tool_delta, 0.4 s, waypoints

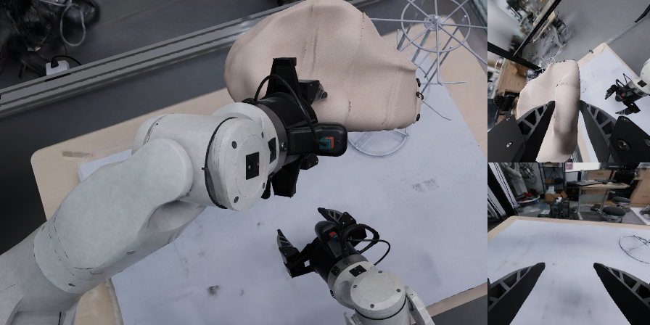R 104 1045 306, -40 59 71, 87 1 49, 82. L 87 647 328, 51 70 50, 1 58 -82, 39. Camera 1154, 0 93 38, 100 0 0

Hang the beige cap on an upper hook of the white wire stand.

L534464521500499500461
